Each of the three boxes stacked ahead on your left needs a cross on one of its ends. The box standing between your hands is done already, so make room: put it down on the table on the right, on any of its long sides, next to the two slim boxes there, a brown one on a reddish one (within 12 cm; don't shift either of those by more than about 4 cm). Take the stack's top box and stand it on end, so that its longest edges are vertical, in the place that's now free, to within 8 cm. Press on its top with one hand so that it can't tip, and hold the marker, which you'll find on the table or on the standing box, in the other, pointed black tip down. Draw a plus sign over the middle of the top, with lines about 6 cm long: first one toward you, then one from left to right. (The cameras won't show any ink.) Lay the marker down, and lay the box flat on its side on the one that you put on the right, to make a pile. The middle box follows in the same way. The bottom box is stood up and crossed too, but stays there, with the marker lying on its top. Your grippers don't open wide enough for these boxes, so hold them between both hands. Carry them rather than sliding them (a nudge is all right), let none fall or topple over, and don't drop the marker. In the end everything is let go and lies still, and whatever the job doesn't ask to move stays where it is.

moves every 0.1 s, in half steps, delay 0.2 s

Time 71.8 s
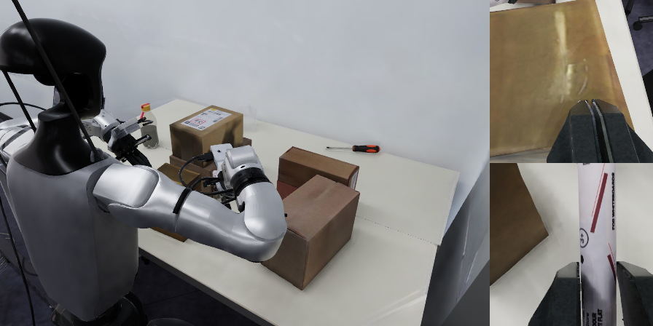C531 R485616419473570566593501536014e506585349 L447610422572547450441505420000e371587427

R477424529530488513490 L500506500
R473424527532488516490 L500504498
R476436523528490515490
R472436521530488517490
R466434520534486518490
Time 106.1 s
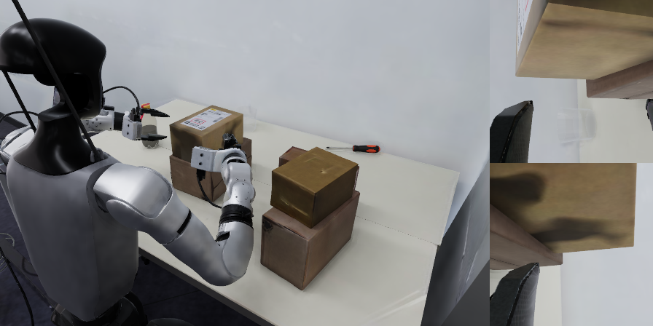C531 R487603448479515597514403518052e492611360 L448604476592525529481595475053e375593429

R499516524498504498500 L512510519502492502500
R496512521 L510508517502494500500
R494510517 L508506513
R496508517 L508504513502494500500
R496508517500500496500 L509504511
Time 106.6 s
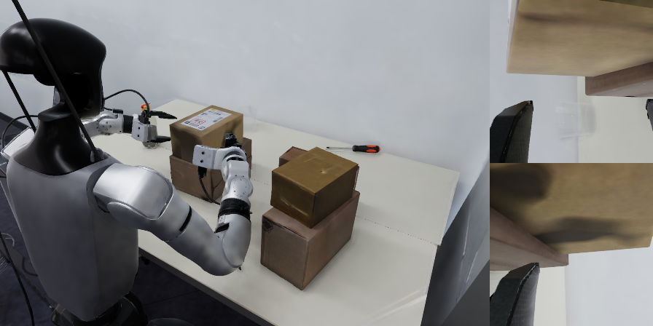C531 R488606454482517597514403519052e491611365 L451607479591525533483595475053e379596430

R494508517 L509502511
R493506511 L507500507
R493504505 L501500508
R492500501 L500498504
R492500501 L500496504
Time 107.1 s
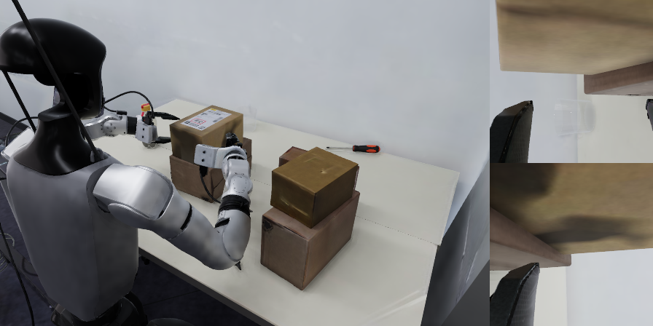C531 R488608456483517597514403520052e491611367 L453608480590526535483595475053e380597431

R490500501 L500494502
R492498501 L500496502
R496498498 L500496502
R498498498
hold
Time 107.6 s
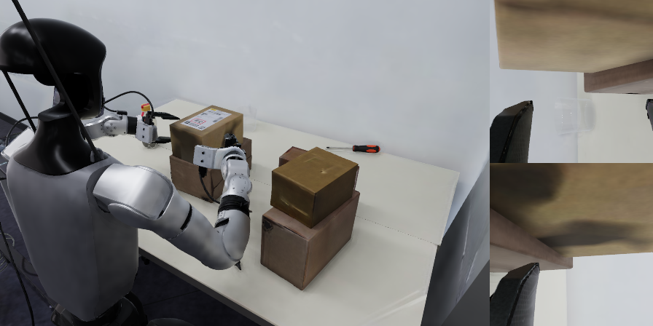C531 R487608457482517597513403520052e490611367 L453608481590525535483595475053e380597431

hold
hold
R491502507 L509500495
R482502514500502500500 L521500488
R472500521 L530500480
R469498524 L535502474500502500500
